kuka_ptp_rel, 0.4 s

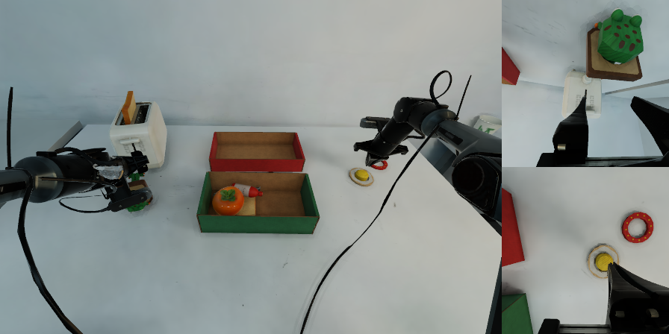R joints -9 130 -115 1 63 -4, 520 -364 72, 27 -3 -96, -11 -99 0, 0. L joints -2 92 -52 72 23 86, 419 357 126, 69 34 -64, -47 88 -3, 77. Camera 15 32 512, 73 -2 -68, -1 -100 2

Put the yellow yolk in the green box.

R: PTP_REL {A1 -0.01, A2 0.51, A3 0.31, A4 0.09, A5 -0.51, A6 -0.53}
R: GRIP(31.2)
L: GRIP(78.0)
